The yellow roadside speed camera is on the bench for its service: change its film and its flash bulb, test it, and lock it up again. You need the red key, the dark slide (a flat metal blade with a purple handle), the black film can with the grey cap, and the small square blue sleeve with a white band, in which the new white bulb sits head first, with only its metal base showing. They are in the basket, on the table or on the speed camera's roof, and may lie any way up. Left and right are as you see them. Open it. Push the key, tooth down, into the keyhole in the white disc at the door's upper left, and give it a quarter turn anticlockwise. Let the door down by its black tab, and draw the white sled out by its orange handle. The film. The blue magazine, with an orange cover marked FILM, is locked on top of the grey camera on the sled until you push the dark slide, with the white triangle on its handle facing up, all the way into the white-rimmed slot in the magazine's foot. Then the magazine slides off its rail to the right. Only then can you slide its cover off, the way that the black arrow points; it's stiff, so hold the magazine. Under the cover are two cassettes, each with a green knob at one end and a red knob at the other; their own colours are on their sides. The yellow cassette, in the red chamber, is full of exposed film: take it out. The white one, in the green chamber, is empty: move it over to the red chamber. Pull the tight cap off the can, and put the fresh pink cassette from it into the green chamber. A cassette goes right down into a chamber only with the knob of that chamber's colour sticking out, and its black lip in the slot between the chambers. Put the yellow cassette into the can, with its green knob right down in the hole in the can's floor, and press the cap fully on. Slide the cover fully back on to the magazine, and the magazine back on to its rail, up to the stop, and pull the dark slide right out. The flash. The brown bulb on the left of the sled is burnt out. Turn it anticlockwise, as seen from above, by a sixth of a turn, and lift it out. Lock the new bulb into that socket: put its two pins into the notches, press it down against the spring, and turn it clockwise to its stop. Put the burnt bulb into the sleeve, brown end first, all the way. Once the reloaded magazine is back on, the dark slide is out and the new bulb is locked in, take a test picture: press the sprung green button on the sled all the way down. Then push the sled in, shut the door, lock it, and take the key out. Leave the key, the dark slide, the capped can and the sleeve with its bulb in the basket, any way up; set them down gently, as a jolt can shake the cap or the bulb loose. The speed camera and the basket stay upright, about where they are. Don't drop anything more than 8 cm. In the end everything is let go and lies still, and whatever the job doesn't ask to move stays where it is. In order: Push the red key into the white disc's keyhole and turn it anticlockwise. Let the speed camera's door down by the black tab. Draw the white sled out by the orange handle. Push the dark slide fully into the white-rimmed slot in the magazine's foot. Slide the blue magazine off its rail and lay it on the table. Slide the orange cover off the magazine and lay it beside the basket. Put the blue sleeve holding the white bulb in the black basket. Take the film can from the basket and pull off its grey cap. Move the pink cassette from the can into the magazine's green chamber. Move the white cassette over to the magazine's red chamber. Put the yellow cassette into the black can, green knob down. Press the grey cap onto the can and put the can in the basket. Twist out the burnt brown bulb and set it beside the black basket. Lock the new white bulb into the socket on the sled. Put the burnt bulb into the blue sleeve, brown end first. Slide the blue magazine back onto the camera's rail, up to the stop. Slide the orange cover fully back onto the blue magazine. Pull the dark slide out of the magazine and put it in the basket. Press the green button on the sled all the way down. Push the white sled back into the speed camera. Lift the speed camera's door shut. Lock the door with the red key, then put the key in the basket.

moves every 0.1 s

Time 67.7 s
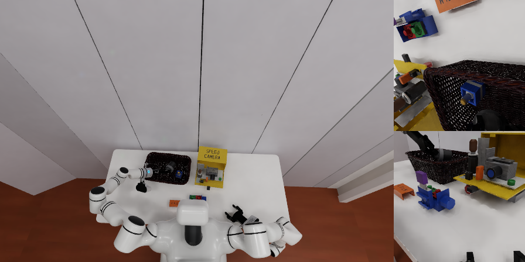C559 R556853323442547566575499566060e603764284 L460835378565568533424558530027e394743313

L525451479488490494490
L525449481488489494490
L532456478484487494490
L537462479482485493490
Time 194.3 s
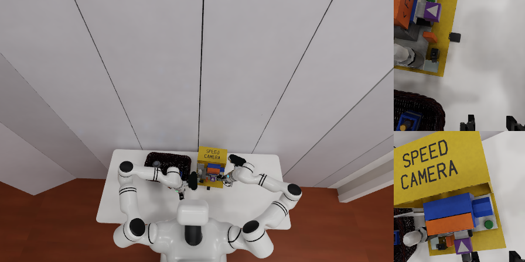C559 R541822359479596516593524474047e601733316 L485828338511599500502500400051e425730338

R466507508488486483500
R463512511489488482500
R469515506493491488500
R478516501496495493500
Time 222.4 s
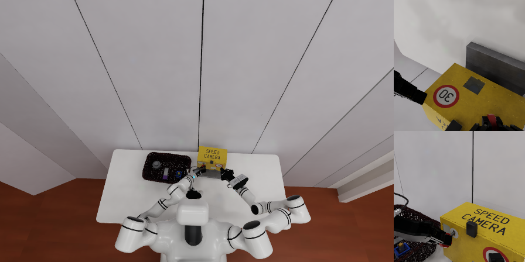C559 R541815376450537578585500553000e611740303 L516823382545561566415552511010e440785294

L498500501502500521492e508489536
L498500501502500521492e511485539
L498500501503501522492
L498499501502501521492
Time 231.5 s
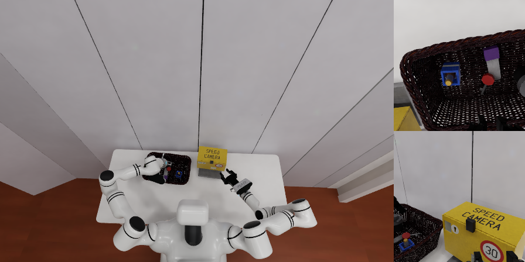C559 R545811369451537579585499553040e614736298 L460825389514590541405501532021e406734328

R505498496
R502500498
hold
hold
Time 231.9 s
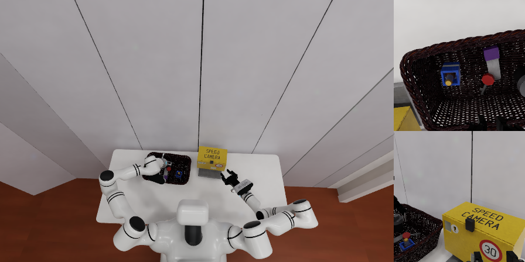C559 R546811368451537579585499553040e615736297 L460825389514590541405501532021e406734328

hold
hold
hold
hold
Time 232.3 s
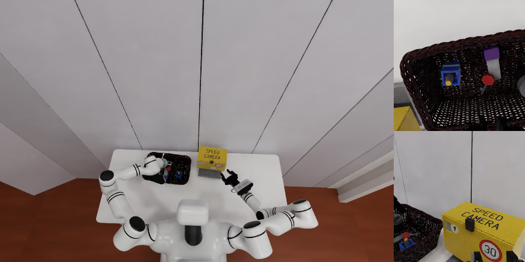C559 R546811368451537579585499553040e615736297 L460825389514590541405501532021e406734328

hold
hold
hold
hold
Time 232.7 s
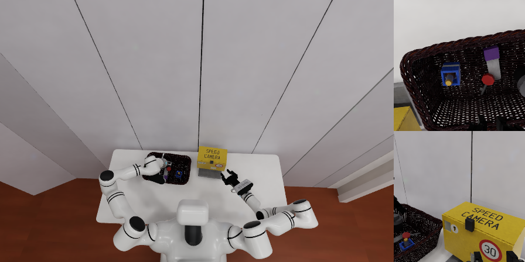C559 R546811368451537579585499553040e615736297 L461825389514590541405501532021e406734328

hold
hold
hold
hold
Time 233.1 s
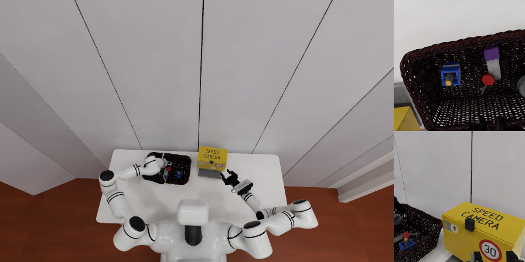C559 R546811368451537579585499553040e615736297 L461825389514590541405501532021e406734328

done
